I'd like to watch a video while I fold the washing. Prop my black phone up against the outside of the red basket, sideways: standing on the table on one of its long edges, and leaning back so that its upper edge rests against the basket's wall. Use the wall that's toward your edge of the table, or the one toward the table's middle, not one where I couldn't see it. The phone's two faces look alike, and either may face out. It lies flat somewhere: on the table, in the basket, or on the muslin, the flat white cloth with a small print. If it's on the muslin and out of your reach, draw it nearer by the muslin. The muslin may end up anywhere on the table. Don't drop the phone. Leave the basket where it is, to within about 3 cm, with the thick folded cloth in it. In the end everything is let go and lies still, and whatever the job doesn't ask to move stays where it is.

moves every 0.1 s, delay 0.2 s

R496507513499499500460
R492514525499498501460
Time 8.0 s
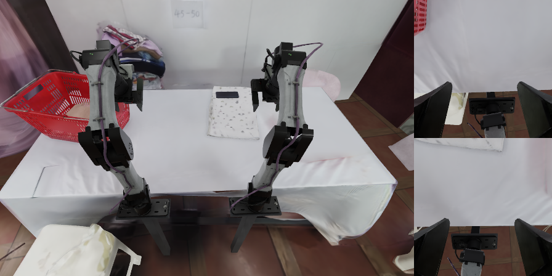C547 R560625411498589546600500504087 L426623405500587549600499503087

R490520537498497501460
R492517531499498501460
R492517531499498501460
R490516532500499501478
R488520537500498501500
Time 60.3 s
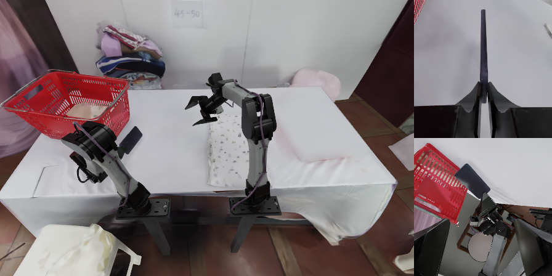C547 R482657433435575511542548423086 L399685407525511596589459481008

L480501510504500504493
L480505511503500502493
L482505509502500501493
L484503509501499501493
L486502508
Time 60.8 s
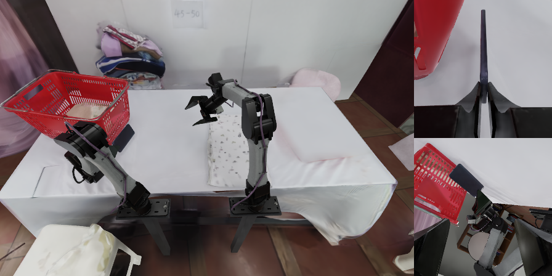C547 R482657433435575511542548423086 L391685410523508597592467480008

L487504507500499499493
L487506507500498499493
L487507507
L487506507500497499493
L488505506
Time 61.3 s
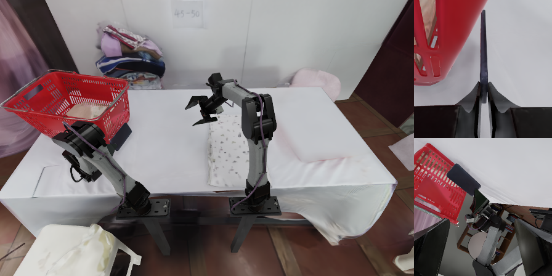C547 R482657433435575511542548423086 L388685412523508597593470480008

L490504505
L492504504499498498493
L493504504499498497493
L493504503499498497493
L494504502499499497493
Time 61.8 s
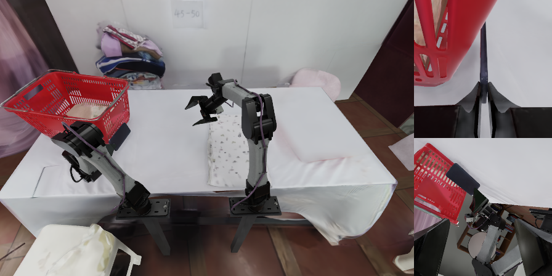C547 R482657433435575511542548423086 L386686413522507597594472481008

L497502501
hold
hold
hold
hold
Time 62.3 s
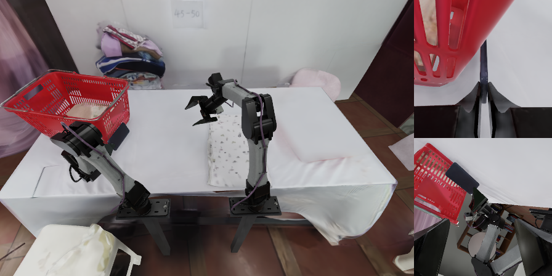C547 R482657433435575511542548423086 L385686414521507597593469482008

L498503501
L496504503
L495505504500499500493
L495504504
L494504504
L495502504
L495503503
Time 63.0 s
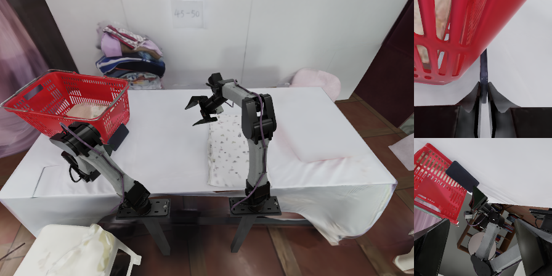C547 R482657433435575511542548423086 L383689414520508598593468483008

L496505503
L495507503
L500500500500500500493
L500500500
hold
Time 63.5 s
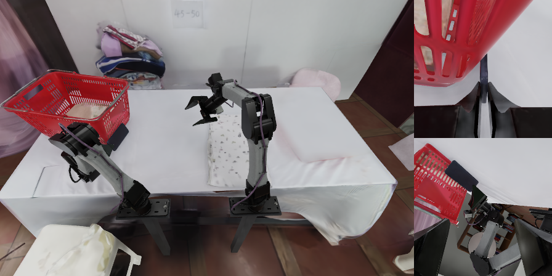C547 R482657433435575511542548423086 L382689415522507597593469481008

hold
L498500501
L497500501499497500493
L497500501499497500493
L497500501499497500493
L497500501499497500493
L497500501499497500493
L497500501499497500493
L497500501499497500493
L497500501499497500493
L497499501
L497499500
L498499499
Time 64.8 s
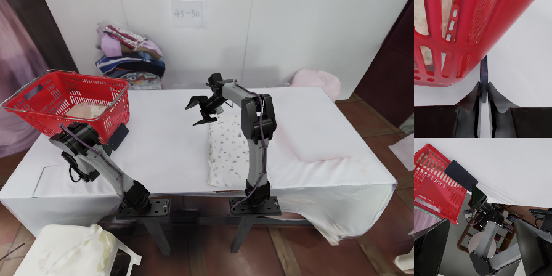C547 R482657433435575511542548423086 L382690416522507597593469482008

L498499499
hold
hold
hold
hold
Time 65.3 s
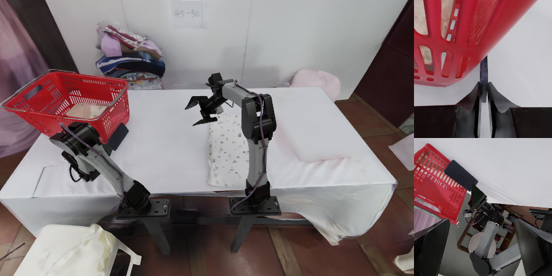C547 R482657433435575511542548423086 L382690416520508598593468483008

L500499500501500501523
L500499500501500501523
L501499500501501501519
L506499499501504500500
L507499498501505500500
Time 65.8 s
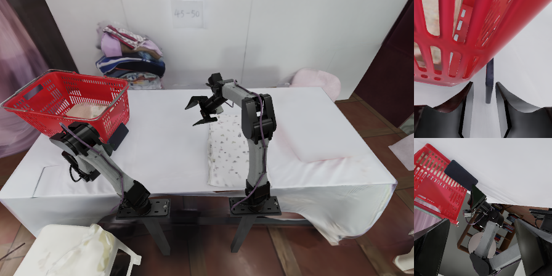C547 R482657433435575511542548423086 L380690416516509598594469488030

L507499498501504500500
L507499498501504499500
L506499498501504499500
L505500498500503499500
L502501494
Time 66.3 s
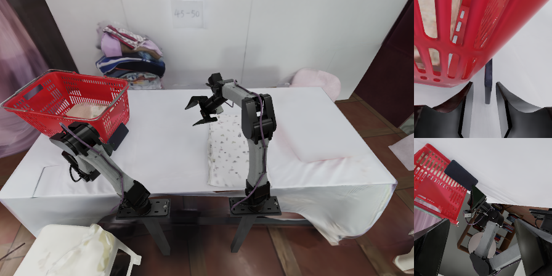C547 R482657433435575511542548423086 L381689416518508598594470485030

L499501489
L497501484
L497501480
L498502479
L499503479
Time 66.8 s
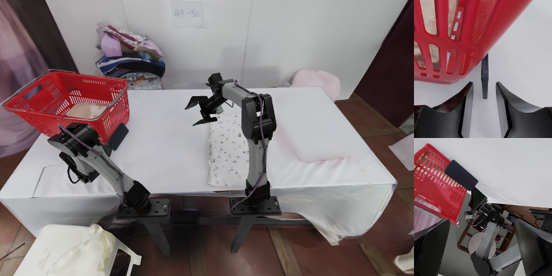C547 R482657433435575511542548423086 L380688412519507598594470484030

L508498480
L517492481
L528483482
L533477483
L525487488498501497500
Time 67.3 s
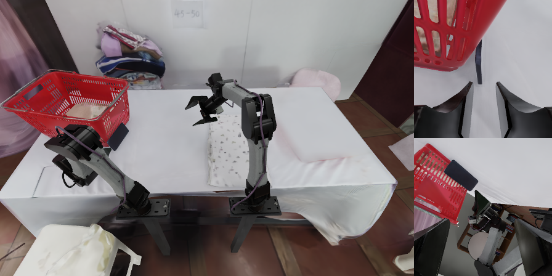C547 R482657433435575511542548423086 L383683405519507598595472484030

L514498493498500496500
L505509497497500494500
L503511497497499494500
L502510498498499495500
L502509498498499496500
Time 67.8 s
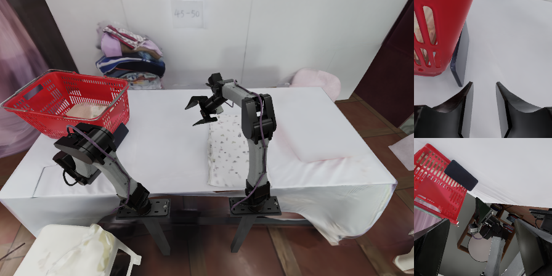C547 R482657433435575511542548423086 L388677403520507598595473483030

L501509498498499496500
L500508499498499496500
L500506499499499497500
L500504500
hold
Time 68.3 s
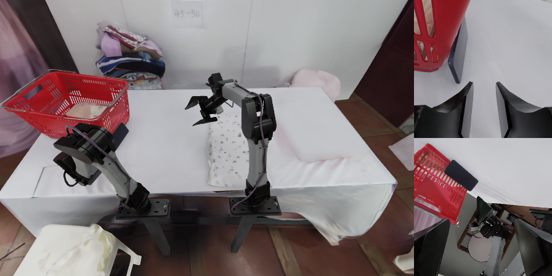C547 R482657433435575511542548423086 L389679402520507598594469483030

L498499500
L497497501
L498498501
L499498501
hold
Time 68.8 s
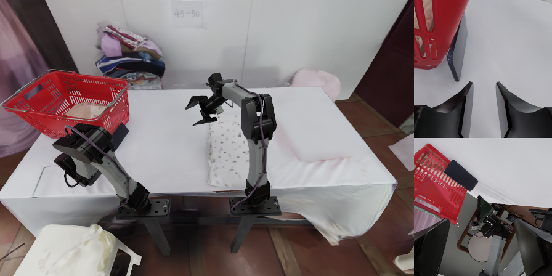C547 R482657433435575511542548423086 L389680402520507598594469483030

hold
hold
hold
hold
hold
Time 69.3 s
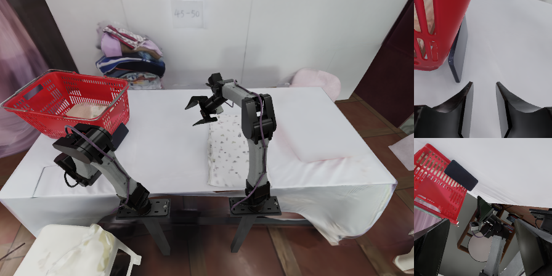C547 R482657433435575511542548423086 L389679402519507598594469484030

hold
hold
hold
hold
hold
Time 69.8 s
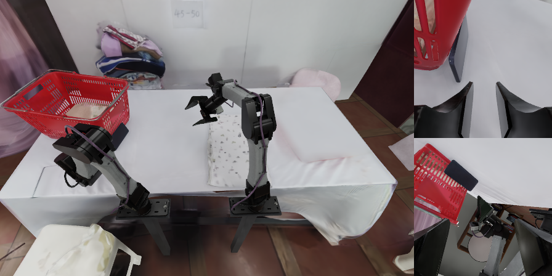C547 R482657433435575511542548423086 L389679402519507598594469484030

hold
hold
hold
